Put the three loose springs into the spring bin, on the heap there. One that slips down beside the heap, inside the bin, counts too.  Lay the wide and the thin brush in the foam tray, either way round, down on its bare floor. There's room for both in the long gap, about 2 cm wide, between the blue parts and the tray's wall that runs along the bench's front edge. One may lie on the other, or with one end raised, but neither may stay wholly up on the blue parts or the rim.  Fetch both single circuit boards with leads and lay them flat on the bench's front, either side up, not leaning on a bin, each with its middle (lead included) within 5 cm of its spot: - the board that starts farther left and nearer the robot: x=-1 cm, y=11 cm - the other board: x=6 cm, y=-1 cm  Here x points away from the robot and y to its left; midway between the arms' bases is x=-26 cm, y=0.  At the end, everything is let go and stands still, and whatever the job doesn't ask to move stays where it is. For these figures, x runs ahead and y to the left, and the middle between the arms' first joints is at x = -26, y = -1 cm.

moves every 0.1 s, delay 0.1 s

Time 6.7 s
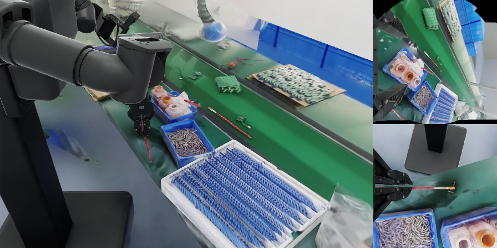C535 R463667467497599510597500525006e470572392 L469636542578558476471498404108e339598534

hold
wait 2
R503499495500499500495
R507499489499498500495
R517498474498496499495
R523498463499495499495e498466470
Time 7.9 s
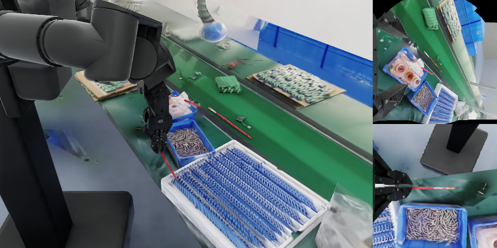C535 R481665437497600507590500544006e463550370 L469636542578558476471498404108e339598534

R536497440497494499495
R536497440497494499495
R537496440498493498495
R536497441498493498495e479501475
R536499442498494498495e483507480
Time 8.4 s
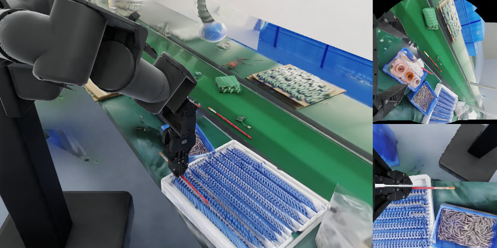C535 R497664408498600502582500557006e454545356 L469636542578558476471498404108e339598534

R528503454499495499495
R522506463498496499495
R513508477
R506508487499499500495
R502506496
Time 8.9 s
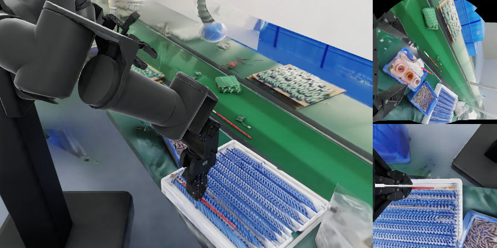C535 R507666393499600501578500563006e450547352 L469636542578558476471498404108e339598534

R501503498
hold
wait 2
R500502499
R499504499
R499508498
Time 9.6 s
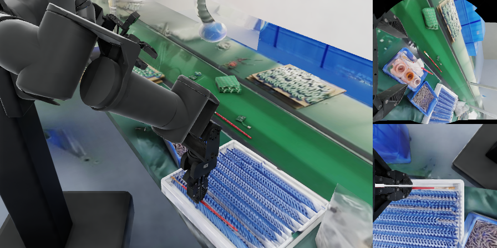C535 R507667392499600501578500563006e451548352 L469636542578558476471498404108e339598534

R499512497501501499495
R498513497
R498514497
R500510498
R500507500
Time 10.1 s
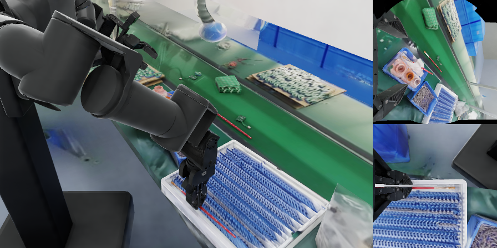C535 R506673392500600502578499562006e451551352 L469636542578558476471498404108e339598534

R500504500499500500514
R500502500499500500512
R501501500500500500509
hold
hold
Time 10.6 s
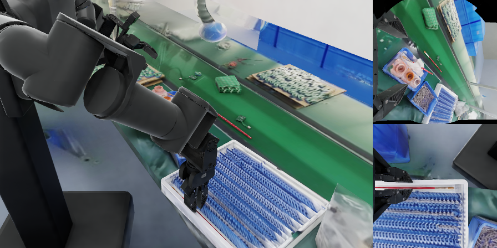C535 R506674391500600501578499563016e452551353 L469636542578558476471498404108e340599534

hold
hold
R495496498501502501500 L506502498500502500500
R489492495502504502500 L513503497500503500500
R477483487504508503540 L528507493500506500500e525511542
R468476482506511504540 L540509489500509500500e539515554
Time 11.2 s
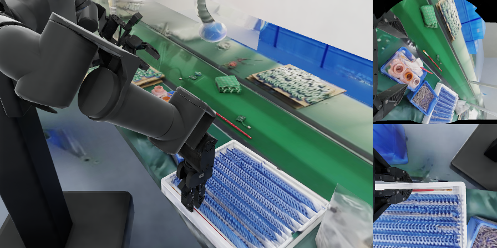C535 R501671390497600504581500559026e444551348 L474638541577558472468498405108e347602542

R460469477508514504540 L550513486501513501460
R455464475510515504535 L559514484501514500460
R454464475511516504524e411524462 L562516484501515500460
R456465477511516503514e406538474 L561519484501515500460
R466474483510515502505 L559524485501514500460
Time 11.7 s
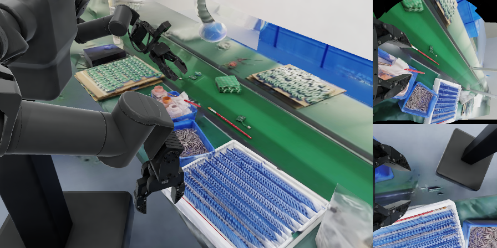C535 R478654377491597521593501536079e414555332 L502646533567560456445499416061e376608564

R472484485508513501500 L556528485501514500462
R482494492505507501500e465520501 L554532486501514501475
R492500495503504500500e482513502 L554534487501514501489
L552535487501514500500
L549535488501513500500
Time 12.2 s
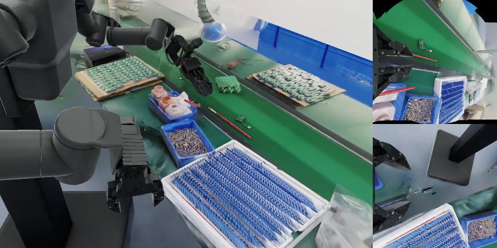C535 R470651373493595530597500524079e393565330 L528663526553561441426499433023e408610568

L538533490500511501500
L529528493500508500500
L516521497501505500500
L507515498
L503507500
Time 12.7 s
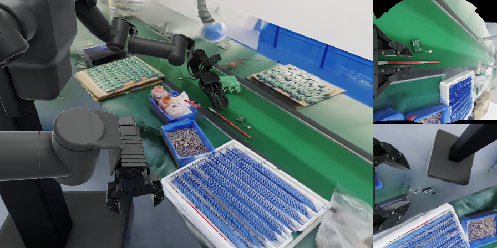C535 R470651373493595530597499524079e393565330 L540676523545562435418500443023e428612560

L500502499
hold
hold
hold
hold
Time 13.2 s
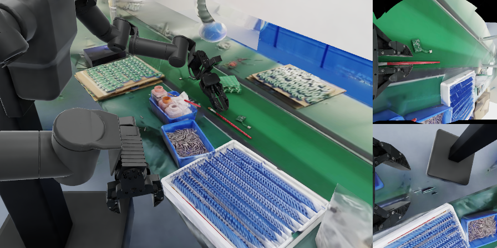C535 R470651373493595530597499524079e393565330 L540676522545562435418500443023e429612559

L500503500
L500505499
L499506498
L500503498
L500503498
L500505498
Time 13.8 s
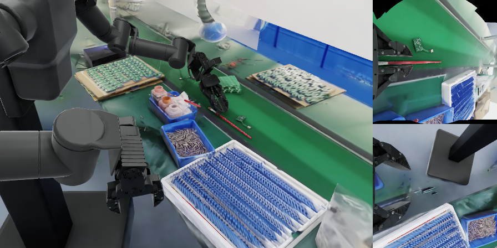C535 R470651373493595530597499524079e393565330 L539678522544562435418499443023e429612559

L500506497
L500504498
L501503498
L501504499
L500505498
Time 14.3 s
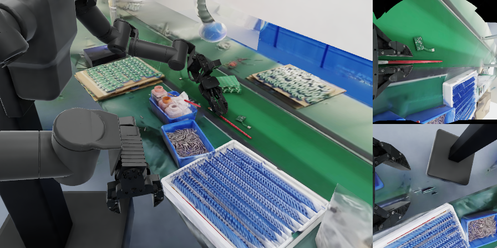C535 R470651373493595530597499524079e393565330 L539681521544562435418499443023e429613558

L501503499
L501503499
L501503499
L501503499
L501503499
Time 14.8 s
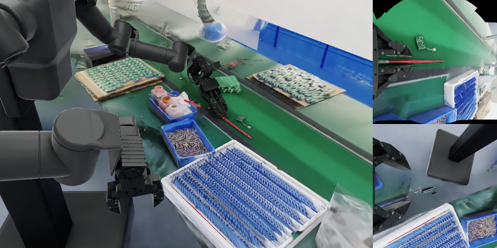C535 R470651373493595530597499524079e393565330 L539683521544562435418499443023e430613557

L501504499
L501504499
L501504500
L500505500
L499507500
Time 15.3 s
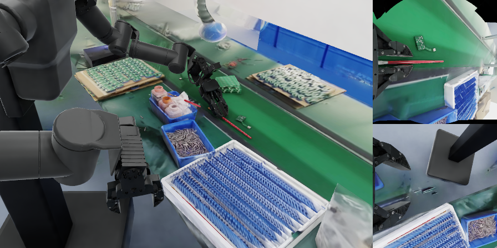C535 R470651373493595530597499524079e393565330 L540683521545561435418500443023e430613556

L500500500
L500500500500500500500
hold
hold
hold
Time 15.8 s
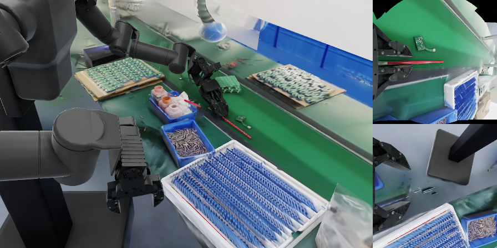C535 R470651373493595530597499524079e393565330 L540683521545561435418500443023e431613556

hold
L501501501500499501490
L502500502500499502490
L503500503500499501493
L504500503
L503501501
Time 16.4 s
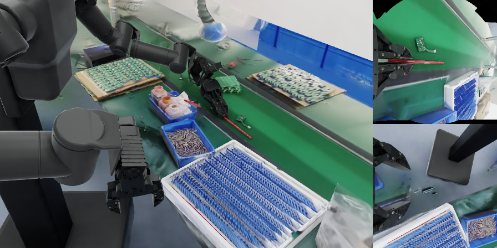C535 R470651373493595530597499524079e393565330 L541684522545561435419499442015e432613555

L502501500
L501502499
L501502499
L500503499
L500504500
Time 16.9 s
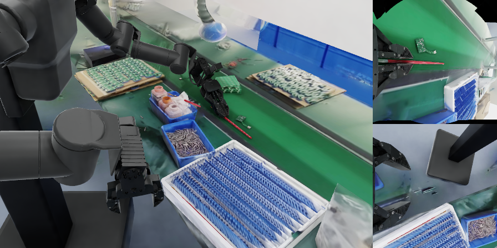C535 R470651373493595530597499524079e393565330 L542684522546561435418499442015e432613555

L500500500
L500500500
hold
hold
hold
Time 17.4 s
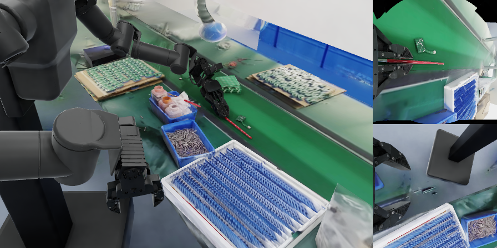C535 R470651373493595530597499524079e393565330 L542684521545561435418499442015e433613554

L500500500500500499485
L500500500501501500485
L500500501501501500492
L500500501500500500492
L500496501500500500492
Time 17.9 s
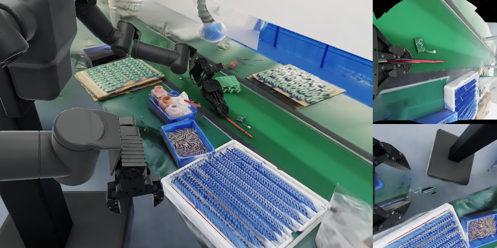C535 R470651373493595530597499524079e393565330 L542684521545561435418500443008e432613555

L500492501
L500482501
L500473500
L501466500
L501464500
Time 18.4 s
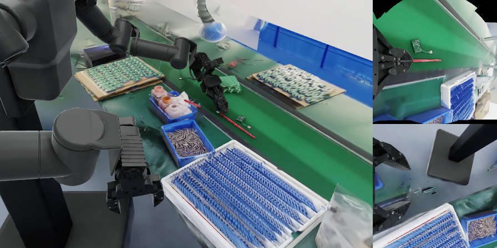C535 R470651373493595530597499524079e393565330 L541675521545562435418499443000e430612558

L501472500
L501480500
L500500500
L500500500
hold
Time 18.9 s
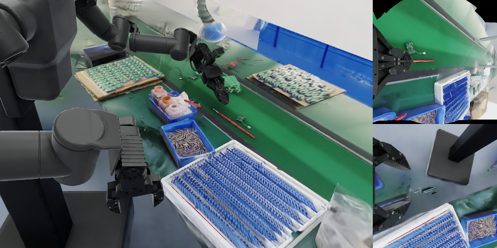C535 R470651373493595530597499524079e393565330 L541669522545562435418499443000e428610561

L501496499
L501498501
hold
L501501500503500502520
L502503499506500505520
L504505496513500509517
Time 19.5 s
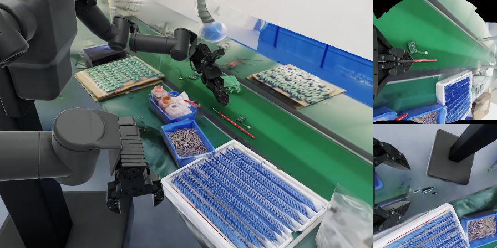C535 R470651373493595530597499524079e393565330 L541670522542566438418498443013e432609560

L505508495518500512506
L507508490520501513500
L508510489520501514500
L508509490520501514500
L508509492520500513500
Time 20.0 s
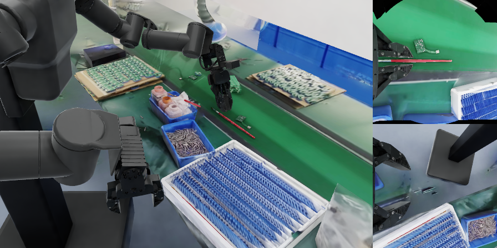C535 R470651373493595530597499524079e393565330 L542677520522592467419498441019e446604552

L507505494514500509500
L505503495509500506500
L503501501505500503500
L501499498
hold
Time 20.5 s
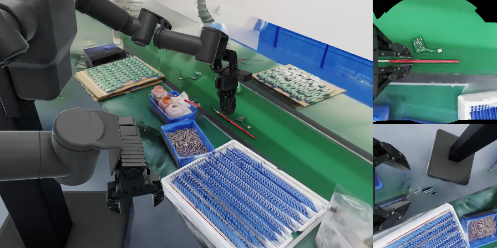C535 R470651373493595530597499524079e393565330 L544679518512597481419499441019e458598541

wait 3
L500502501
L500504501
L500506501
L500505500
L500505499
L500505500
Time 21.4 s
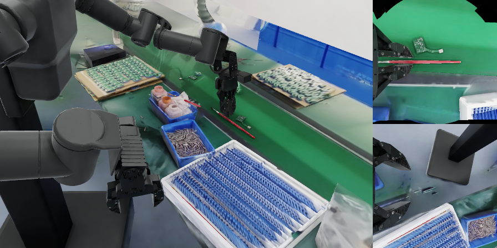C535 R470651373493595530597499524079e393565330 L544681519513597482419499441019e457598541

L499506499
L499505499
L499504498
L500504499
L500505498
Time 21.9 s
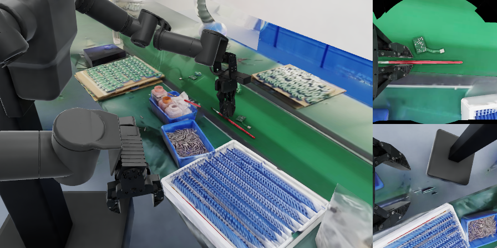C535 R470651373493595530597499524079e393565330 L544683519513598482419499441019e457599541

L500505498
L500505498
L500504499
L499504499
L499505498
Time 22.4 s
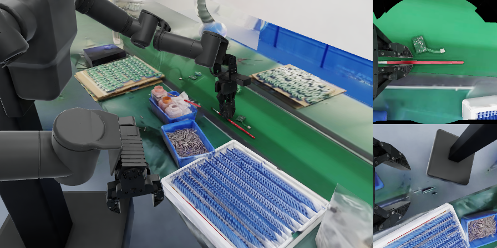C535 R470651373493595530597499524079e393565330 L544685520513598482419499441019e457599540

L500505498
L500505498
L500505499
L500500500
L500500500
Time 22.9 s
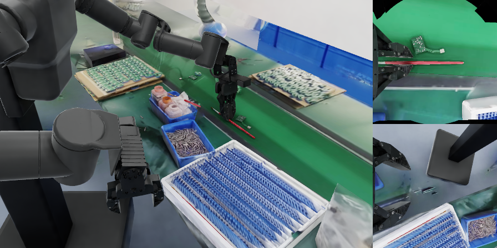C535 R470651373493595530597499524079e393565330 L544685519513597481419499441019e458599539

hold
hold
hold
L500500499500500500480
L500500499500500499480
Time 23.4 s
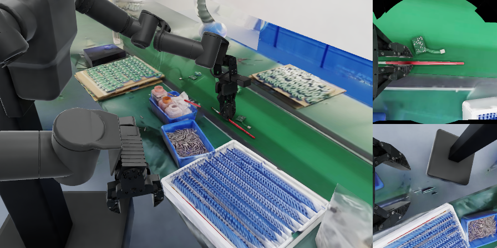C535 R470651373493595530597499524079e393565330 L545685520513597482419499441013e458599539

L500500499499500500488
L499501500499500500492
L499497501500499500492
L499494501500499500492
L500486500
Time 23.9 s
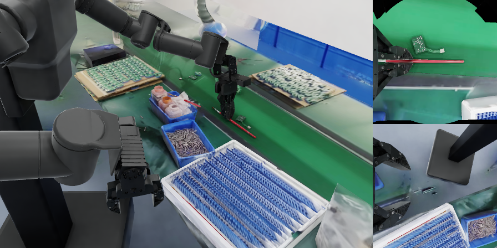C535 R470651373493595530597499524079e393565330 L544684519513597481419499441008e457599540

L501480501
L502475501
L502473501
L502478501
L502484501
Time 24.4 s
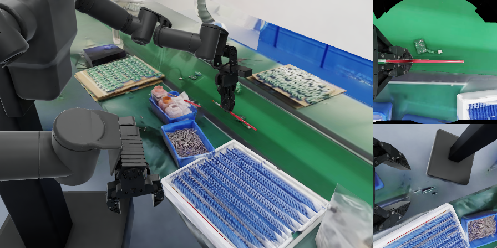C535 R470651373493595530597499524079e393565330 L544674519513597481419499441008e457597543

L501492501
L501497501
hold
hold
L499494500500501500492
L498488499501502500492
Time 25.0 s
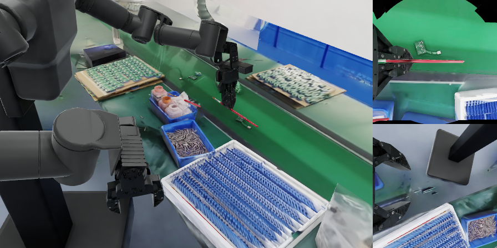C535 R470651373493595530597499524079e393565330 L544672519512597481419499441008e457596546

L493478495501503498492
L488470491502505497492
L476471484504505494492
L467474477506505490492
L455484468508506486492
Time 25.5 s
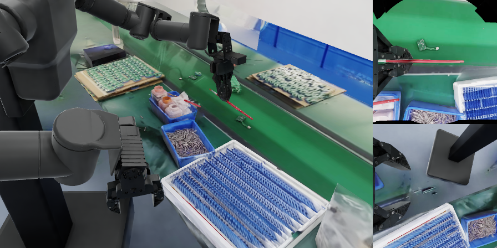C535 R470651373493595530597499524079e393565330 L535658514520597486416510446008e452598551

L448492464510506483492
L442498459509506484492
L435500455509504483492e450562464
L424502448508503485492e400589423
L413503441506503487492e377588407
